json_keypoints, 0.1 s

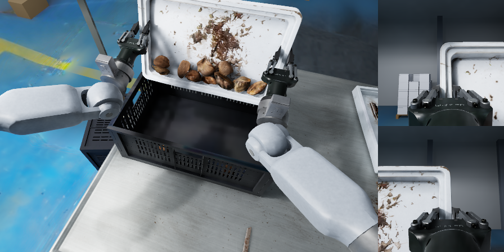R 787 -230 454, 97 -1 22, -1 -100 1, 27. L 792 216 451, 98 -1 22, -1 -100 0, 27. Camera 184 -133 869, 53 17 -83, 31 -95 0
{"right": {"points": [670.2, -229.0, 427.5, 787.3, -206.3, 453.9, 787.0, -253.0, 454.4]}, "left": {"points": [674.5, 217.0, 424.9, 791.3, 192.7, 451.5, 791.7, 239.5, 451.3]}}

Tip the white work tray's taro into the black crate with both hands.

{"right": {"points": [646.2, -225.4, 423.9, 759.1, -216.4, 464.8, 758.9, -236.4, 464.9]}, "left": {"points": [652.2, 219.6, 419.8, 764.9, 207.8, 460.6, 765.2, 227.8, 460.6]}}
